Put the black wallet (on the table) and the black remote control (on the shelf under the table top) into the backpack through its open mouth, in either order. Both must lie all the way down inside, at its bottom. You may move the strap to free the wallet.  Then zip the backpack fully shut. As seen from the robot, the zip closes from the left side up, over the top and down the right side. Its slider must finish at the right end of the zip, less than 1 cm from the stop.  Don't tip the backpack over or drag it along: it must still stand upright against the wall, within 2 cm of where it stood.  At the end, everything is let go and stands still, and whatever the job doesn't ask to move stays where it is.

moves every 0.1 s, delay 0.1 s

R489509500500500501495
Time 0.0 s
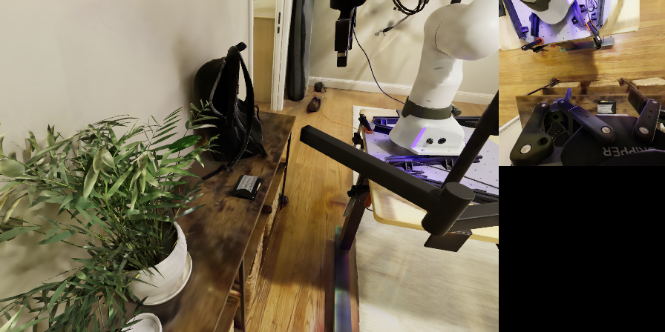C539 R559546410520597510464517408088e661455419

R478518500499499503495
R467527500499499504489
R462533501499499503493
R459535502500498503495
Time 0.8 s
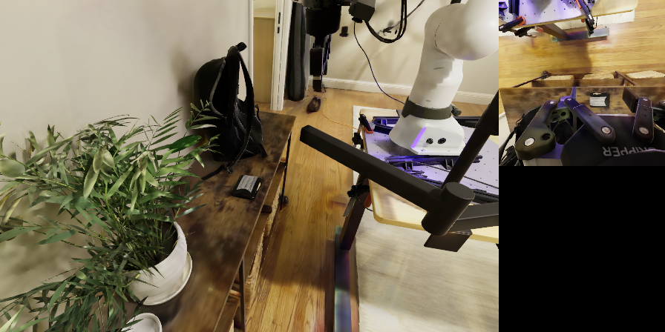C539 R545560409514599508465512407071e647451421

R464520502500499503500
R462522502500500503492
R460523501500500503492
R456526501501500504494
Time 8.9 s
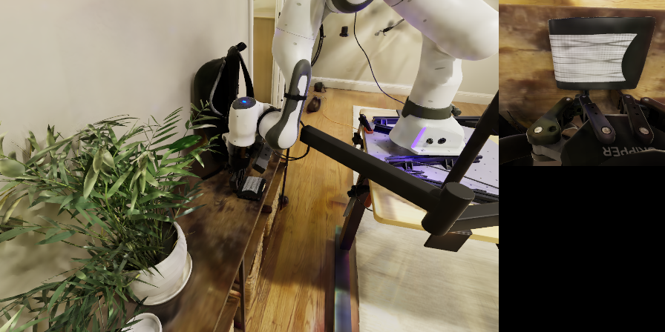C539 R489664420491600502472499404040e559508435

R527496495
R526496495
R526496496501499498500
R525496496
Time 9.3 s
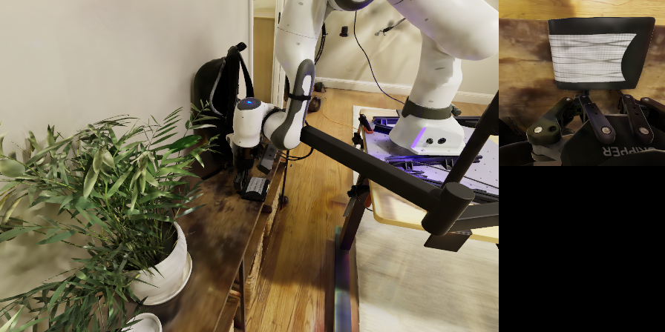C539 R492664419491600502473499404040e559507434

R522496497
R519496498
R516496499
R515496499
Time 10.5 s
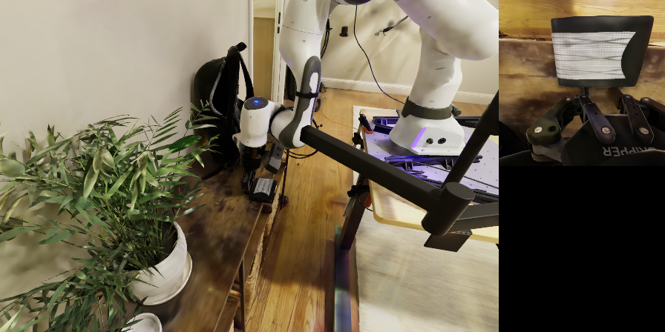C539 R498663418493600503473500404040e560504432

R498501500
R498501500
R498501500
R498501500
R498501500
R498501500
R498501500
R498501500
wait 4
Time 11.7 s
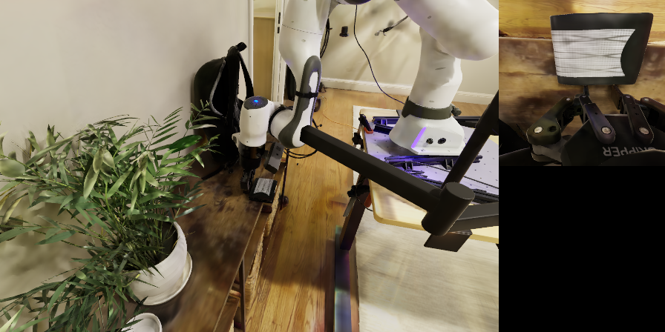C539 R498663418492600503473500404040e561503432

R501502500
R499492500501499500500
R498483501503499499500
R499467500508497499505
R500453500512496499505
R508451494518495498507
R519453489522495498500
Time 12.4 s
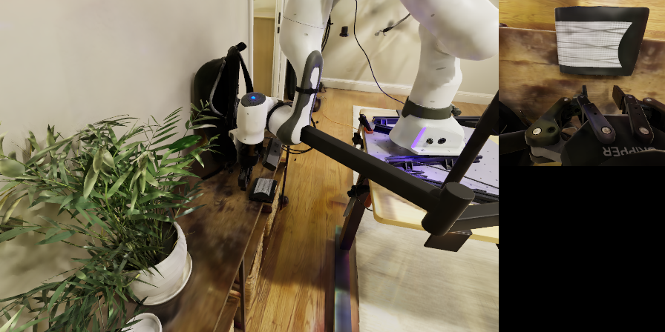C539 R495657419492599509477507403045e562500428

R530464484524494497506
R536473481525494497500
R537480482524494498506
R536483485524494498500
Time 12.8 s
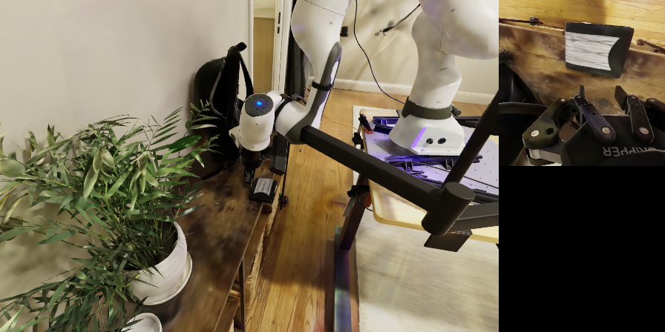C539 R501647411492594534486533407051e570492409

R534484487524494498507
R533484488524494498500
R531485487524494499505
R528487486524494499500
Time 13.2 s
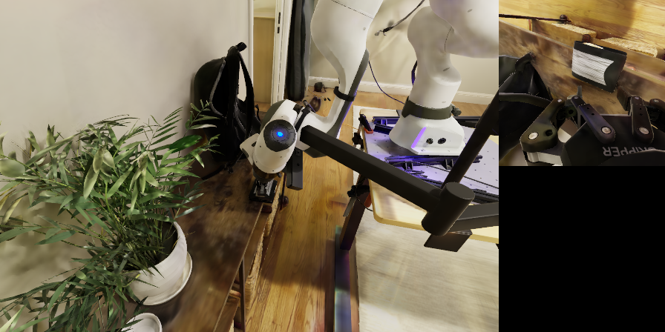C539 R511644406490583556494555417059e576492395

R524494487525493499500
R519501488525493499500
R514513490525493499500
R510522491525493499500
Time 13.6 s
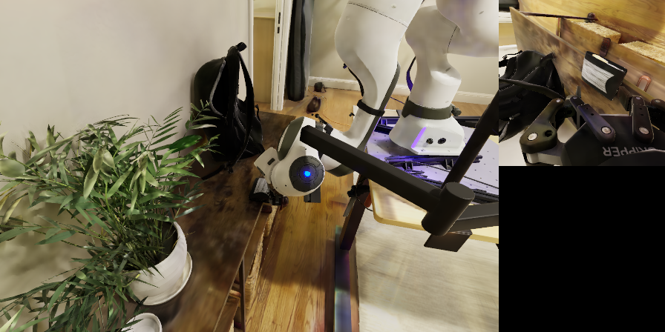C539 R518640401486567573500574433061e581496384

R505531494524493499500
R501536496522494499500
R499535498519495499500
R498532499515496499500
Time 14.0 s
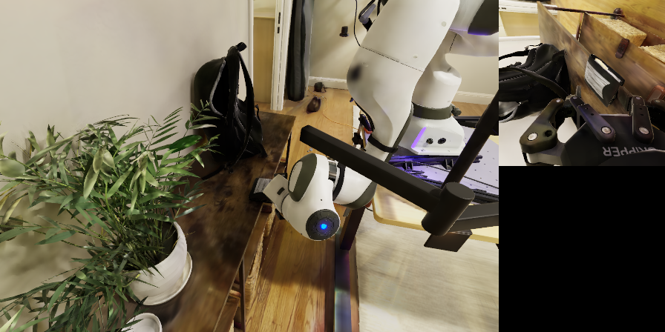C539 R521646400481551584505586449061e583508375

R497526499512497499500
R497521498510498498500
R498516498508499498500
R499514498507499498500
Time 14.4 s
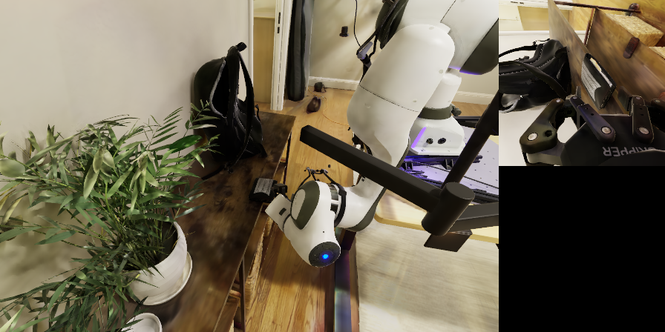C539 R520654399478540589505592461061e584522370

R500514498507499497500
R501514498507499496500
R502513499506499496500
R503510499505499496500
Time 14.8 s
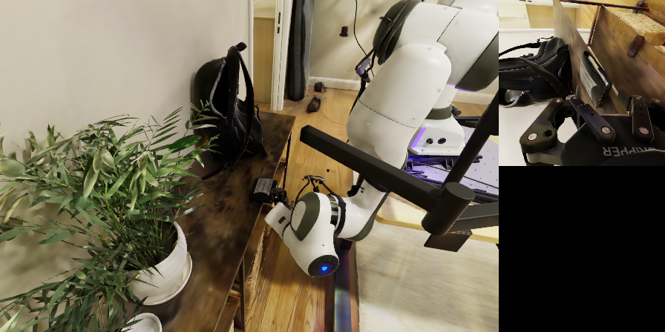C539 R519656399476535591506594466061e584528369

R504508499503500497500
R503505500502500497500
R503503500501500497500
R503502500501501497500
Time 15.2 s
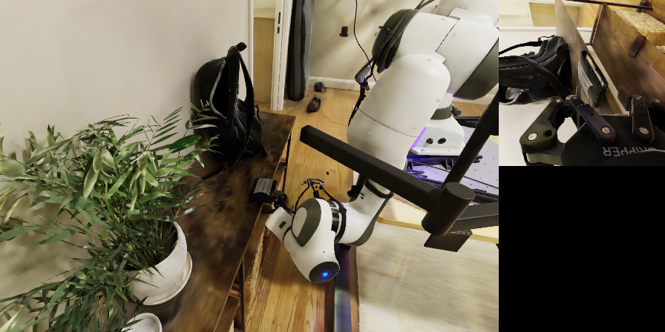C539 R519658399476533591506594467061e585531369

R503502501501501497500
R503502501501501497500
R504503501
R504503500
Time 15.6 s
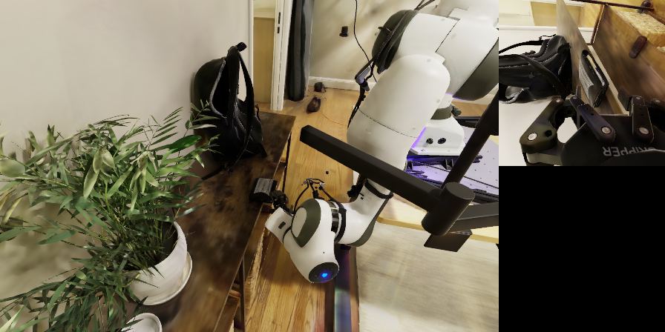C539 R519658399476532591508595469061e585531369

R504503500
R503502500
R503501499
R502500500
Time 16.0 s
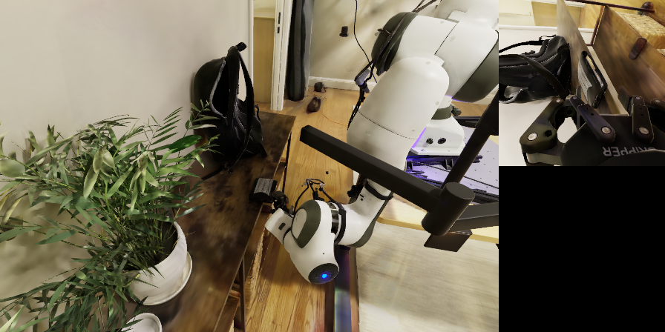C539 R520658399476532592509595469061e585532369

hold
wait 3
R499502508
R497505516
R497505515
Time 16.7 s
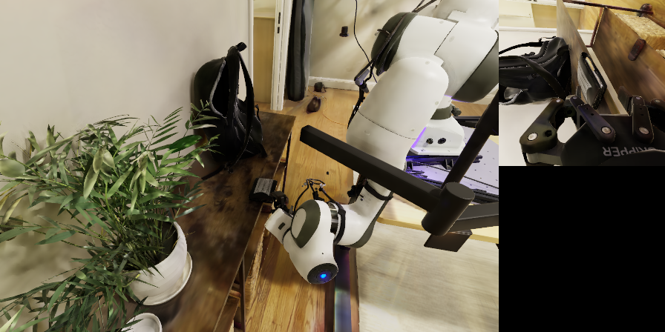C539 R520658399478533592508595468061e584532369

R496507518
R495508518
R494508517499497500500
R494507513499496501500
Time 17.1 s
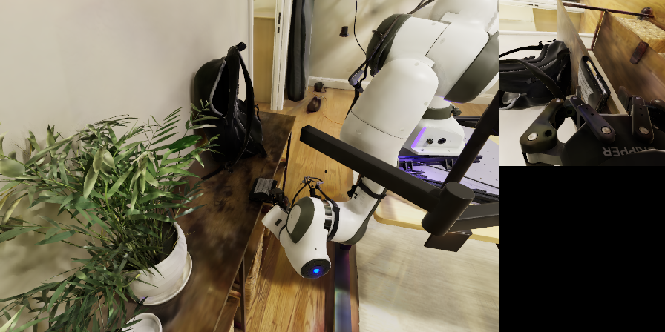C539 R520660404480532593508595469061e583533371

R494505512499496501500
R493504511499496501500
R493504511499495501500
R492504512499495501500
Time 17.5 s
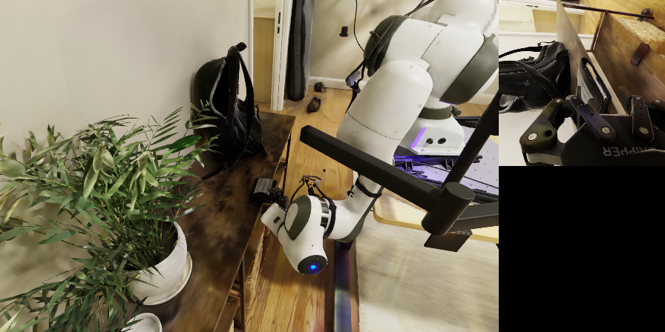C539 R519661407481532593508595469061e582533371

R492505513499495501500
R493504512499496502500
R493503509499496502460
R494502506499496502460
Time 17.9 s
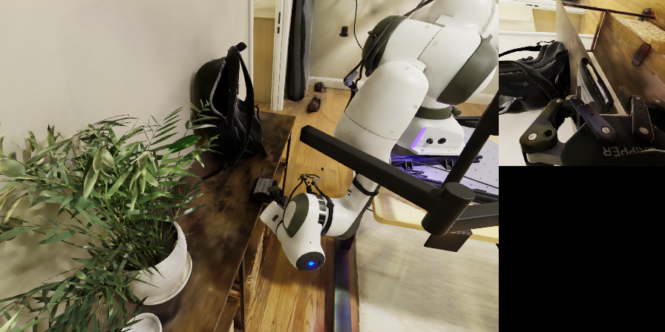C539 R519662409481532593509595469059e581534372

R494502504499495502460
R494502503499495502460
R495502503499495502461
R496502503499496502469
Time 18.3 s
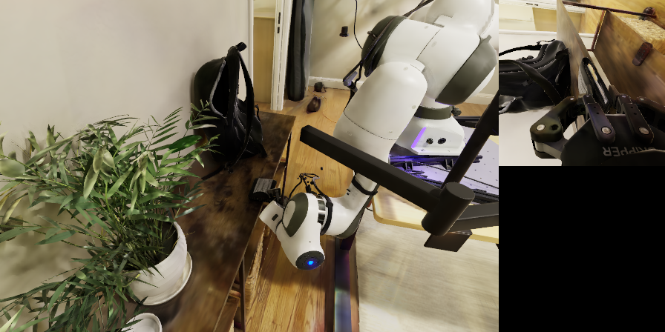C539 R518662410480532593509595469031e581534372

R497502501498497501469
R498503500498498500469
R499503499
R498503498
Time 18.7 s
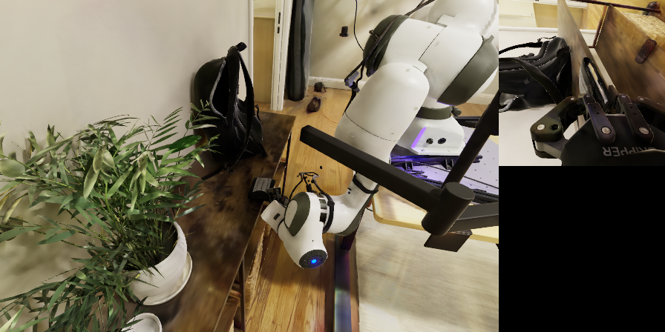C539 R518662411477531592508595470030e582534371

R498503498
R498503498
R498503498
R499503498
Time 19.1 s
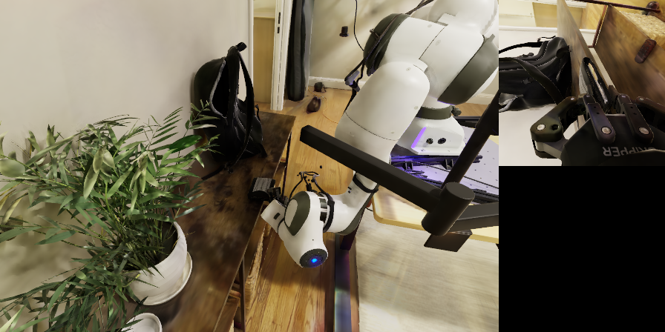C539 R518661411477531592508595470030e582532371

R499503498
R499503498
R499503498
R499503498
R499503498
R499504498
R499504498
R499504498
R499504498
R499504498
R499504498
R500497498
R501489497
R504475496498499499490
R508461495498498498490
R511456494497493492490
R514455492495489486472
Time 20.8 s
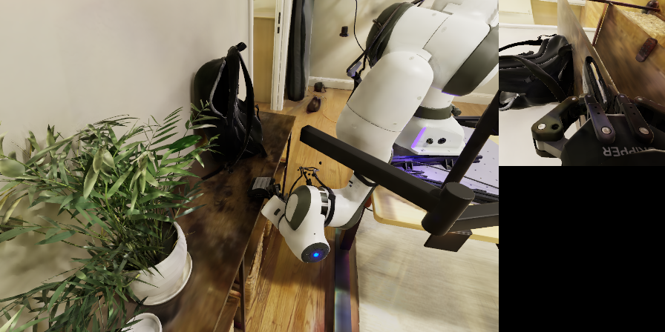C539 R517657411475533591510594468026e582527372

R517458491495485481476
R520459492495484479477
R521458496496483479477
R522457498497483479477
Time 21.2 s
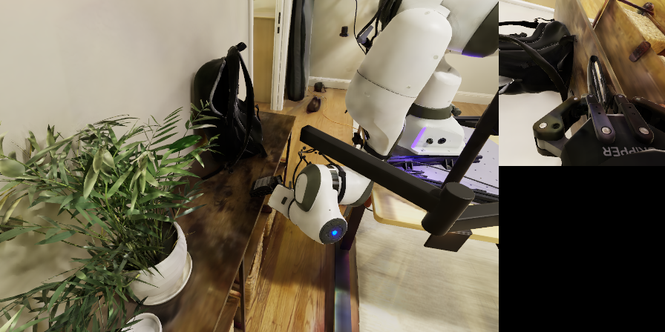C539 R519650408468544584530589465023e584511373

R522459500497482479490
R521460501497481479490
R521463503496481480490
R521466505496481481490
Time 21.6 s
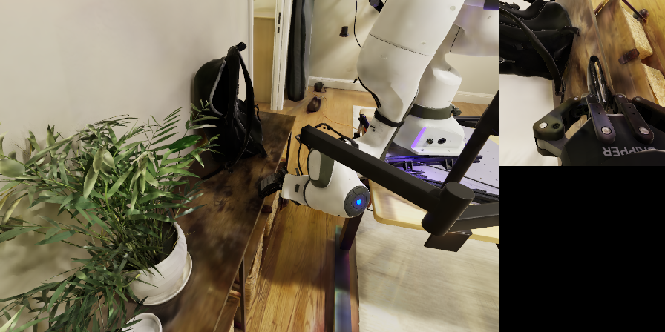C539 R525643406462556573554578468022e587496378

R521470506496481482490
R521474507497481482490
R520479508497480483490
R518484508497479483490
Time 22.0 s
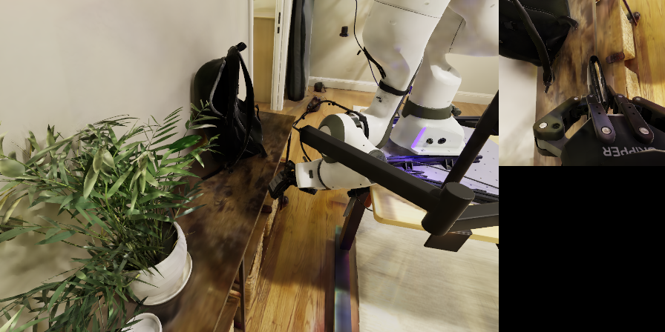C539 R533639406461570559576561478022e589483387

R515492510498479484490
R511499512499479484490
R506509514499479485490
R502518515500479485490
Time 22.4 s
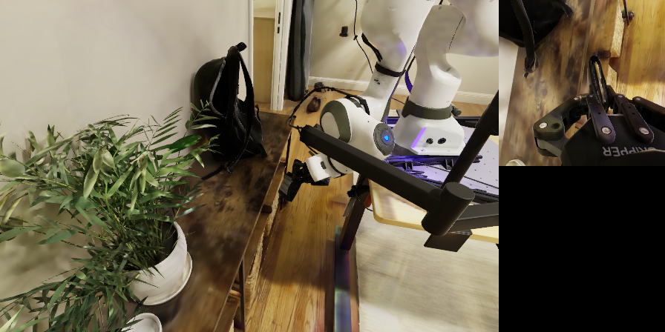C539 R540641407463579548588547490022e589479392

R497527517501479486490
R493536520501478486490
R488531515502484491490
R481536515502484493490
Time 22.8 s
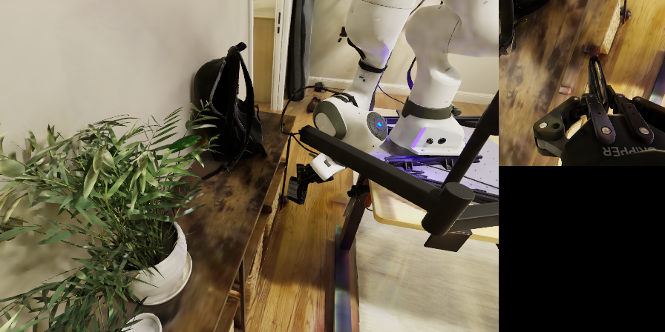C539 R546648412469587538595531508022e583482395

R477540515502482493490
R475537512502483495490
R473541514502483495490
R470544515502481496490
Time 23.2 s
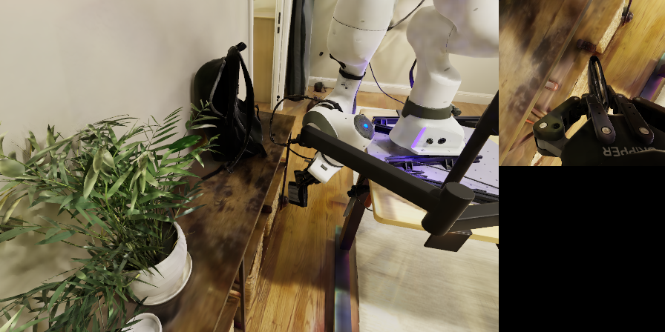C539 R547657417472590534595520524022e576491396

R470540511502483498490
R467542513502481499490
R464543514503480499490
R464537511502482501490
